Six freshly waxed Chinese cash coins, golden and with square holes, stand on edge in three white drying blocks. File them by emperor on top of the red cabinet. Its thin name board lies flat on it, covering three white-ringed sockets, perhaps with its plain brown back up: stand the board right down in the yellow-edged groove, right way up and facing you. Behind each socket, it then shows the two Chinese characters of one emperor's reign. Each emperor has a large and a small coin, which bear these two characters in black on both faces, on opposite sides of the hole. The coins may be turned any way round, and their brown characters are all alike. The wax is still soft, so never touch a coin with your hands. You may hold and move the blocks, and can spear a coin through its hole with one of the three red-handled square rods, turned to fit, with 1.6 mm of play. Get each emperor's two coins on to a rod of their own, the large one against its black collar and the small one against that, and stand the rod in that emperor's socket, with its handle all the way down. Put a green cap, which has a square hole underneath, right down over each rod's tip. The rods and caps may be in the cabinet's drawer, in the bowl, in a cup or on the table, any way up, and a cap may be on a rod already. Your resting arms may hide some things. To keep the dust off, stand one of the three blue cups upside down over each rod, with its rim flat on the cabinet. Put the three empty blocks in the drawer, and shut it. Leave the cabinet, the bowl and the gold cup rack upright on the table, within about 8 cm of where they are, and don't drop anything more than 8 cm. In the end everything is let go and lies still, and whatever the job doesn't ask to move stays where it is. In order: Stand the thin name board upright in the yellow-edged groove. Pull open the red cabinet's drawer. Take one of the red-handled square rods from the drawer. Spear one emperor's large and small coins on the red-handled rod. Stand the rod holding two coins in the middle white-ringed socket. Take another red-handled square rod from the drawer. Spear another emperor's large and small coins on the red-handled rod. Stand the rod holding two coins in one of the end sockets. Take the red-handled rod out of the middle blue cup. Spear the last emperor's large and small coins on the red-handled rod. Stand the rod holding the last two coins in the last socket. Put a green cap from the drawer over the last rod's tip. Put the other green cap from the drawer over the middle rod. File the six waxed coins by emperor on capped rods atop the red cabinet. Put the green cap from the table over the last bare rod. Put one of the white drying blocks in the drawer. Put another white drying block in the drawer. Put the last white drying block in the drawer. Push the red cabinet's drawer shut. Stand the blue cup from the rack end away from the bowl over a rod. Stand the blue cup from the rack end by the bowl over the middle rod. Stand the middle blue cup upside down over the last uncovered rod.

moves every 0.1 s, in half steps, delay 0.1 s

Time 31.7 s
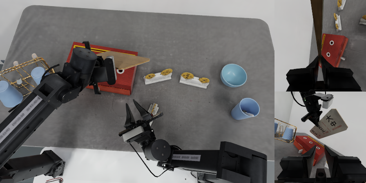C567 R497667310457490590585462536028 L473653343523565572506573432005

L500506502503520544496
L500508500503520544496
L498508500503518544496
L498508500505518544496
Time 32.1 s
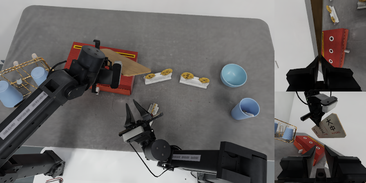C567 R497667310457490590585462536028 L474652343515567572476573436005

L498506502505520544496
L498506502503520544496
L498506502503520544496
L498508500503520544496
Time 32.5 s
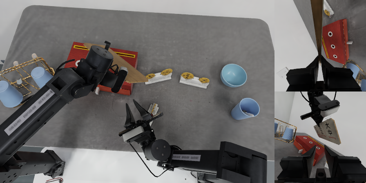C567 R497667310457490590585462536028 L475652344508567573454568443005

L498506502505520544496
L498506502505518544496
L498506502505518546496
L496506502503518546496
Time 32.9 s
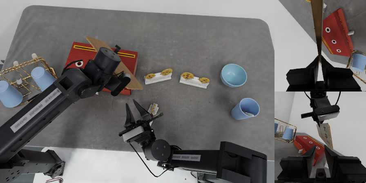C567 R497667310457490590585462536028 L476652344502565576432556453005

L496504502503520546496
L496504502505520546496
L496506502502512532496
L494506502501504518496
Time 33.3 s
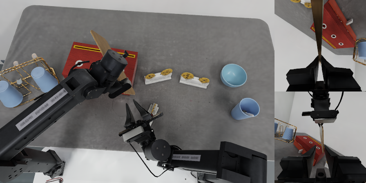C567 R497667310457490590585462536028 L477652345496563578416540463005

L494508500499500510496
L494506500500500508496
L494508500498500506496
L492508500498500506496
